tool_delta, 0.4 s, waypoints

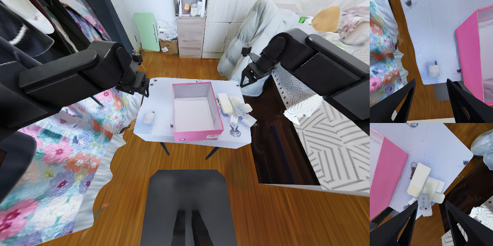R 282 319 391, -10 98 16, 84 0 54, 56. L -188 317 321, 4 98 18, 98 0 -21, 64. Base. Camera 472, 0 87 49, 100 0 0

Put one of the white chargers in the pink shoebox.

R500500500500500500501 L445519588500478491502 B500500500
